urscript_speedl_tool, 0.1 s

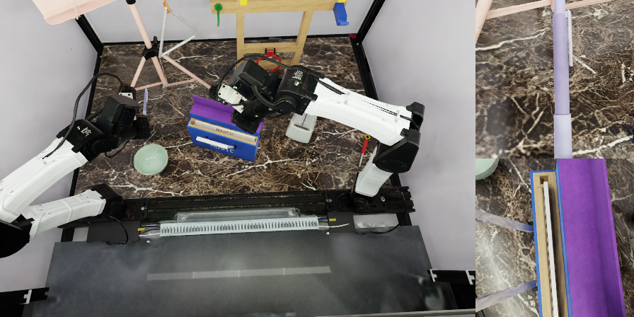R -10 624 382, -46 84 27, 41 -7 91, 17. L -304 704 420, 6 74 68, 100 -5 -3, 9. Camera 878, -1 92 38, 100 1 0

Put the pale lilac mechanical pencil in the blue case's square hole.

speedl(in_tool([0.083, 0.004, -0.130, -0.27, 0.55, 0.36]), a=5) # right
rq_move(198) # right
speedl(in_tool([0.093, 0.087, -0.028, -0.26, 0.32, 0.56]), a=5) # left
rq_move(255) # left
